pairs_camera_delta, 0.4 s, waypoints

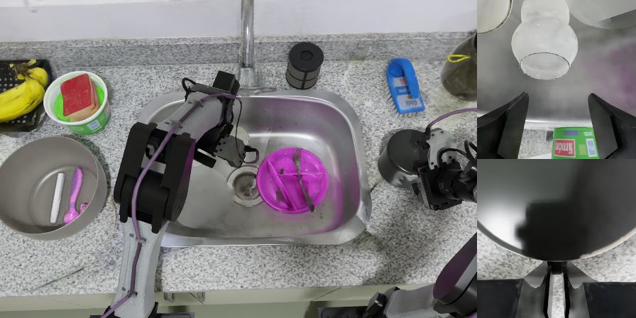R 410 80 867, -15 -2 99, 95 -29 13, 8. L -128 -49 983, -25 30 92, -40 83 -38, 69. Camera 1024, 0 -41 -91

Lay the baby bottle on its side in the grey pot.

R: position x=+0 y=+0 z=+0 grip=-8 | L: position x=+9 y=-7 z=+8 rotation rx=+0.3 ry=-0.3 rz=+5.6 grip=+1
